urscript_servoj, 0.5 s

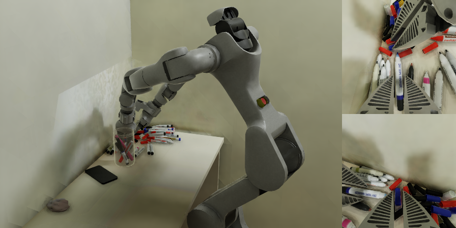R joints 26 -41 -121 -64 85 -8 13, 687 -171 18, 49 41 -77, 65 -76 0, 20. L joints -17 -3 93 -42 -50 50 -14, 633 -84 14, 31 -20 -93, -87 -46 -19, 23. Base. Camera -741 1301 894, 57 -74 -34, -79 -61 0
servoj([0.4493, -0.7086, -2.1147, -1.1155, 1.4916, -0.1345, 0.2250]) # right
rq_move(212) # right
servoj([-0.3029, -0.0560, 1.6280, -0.7355, -0.8714, 0.8701, -0.2517]) # left
rq_move(206) # left
set_base([0.000, 0.000, 0.0000])

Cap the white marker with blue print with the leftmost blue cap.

servoj([0.4415, -0.6976, -2.1177, -1.0856, 1.4885, -0.1248, 0.2523]) # right
rq_move(214) # right
servoj([-0.2922, -0.1063, 1.6067, -0.6522, -0.8866, 0.8721, -0.2303]) # left
rq_move(203) # left
set_base([0.000, 0.000, 0.0003])
